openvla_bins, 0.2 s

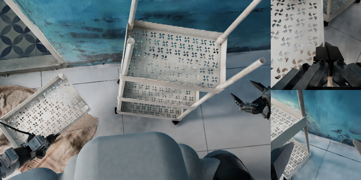R 393 -9 1035, -48 -58 66, 85 -50 17, 93. L -301 175 1084, 57 -32 75, 63 76 -15, 2. Camera 1395, 0 -21 -98

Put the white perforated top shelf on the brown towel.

117 135 117 134 118 122 214 124 136 148 127 126 127 0
